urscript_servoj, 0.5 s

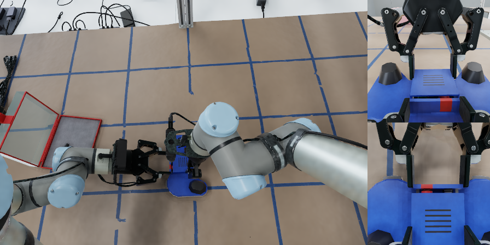R joints 114 -74 122 -144 -77 -66, 388 11 56, -1 25 -97, 100 1 -1, 61. L joints -76 -117 -139 -50 23 128, 388 75 50, 1 -95 -30, -100 -1 0, 62. Camera 171 -12 823, 42 4 -91, -3 -100 -6
servoj([1.9922, -1.2834, 2.1258, -2.5188, -1.3511, -1.1574]) # right
rq_move(76) # right
servoj([-1.3282, -2.0386, -2.4342, -0.8765, 0.4026, 2.2331]) # left
rq_move(75) # left

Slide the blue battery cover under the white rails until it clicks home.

servoj([2.0043, -1.2731, 2.1151, -2.5212, -1.3519, -1.1452]) # right
rq_move(194) # right
rq_move(191) # left
